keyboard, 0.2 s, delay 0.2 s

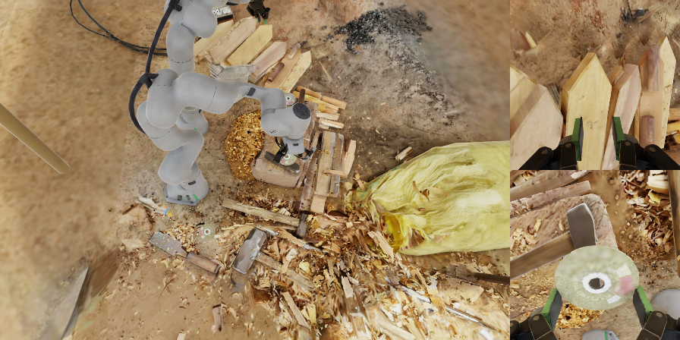R 123 1274 720, -12 99 4, -57 -4 -82, 85. L 39 1242 1556, 29 95 9, 84 -21 -50, 37. Camera 1524, 0 89 45, 100 0 0

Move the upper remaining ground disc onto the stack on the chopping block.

R> d1 f1 w57 q4 x10 L> x1
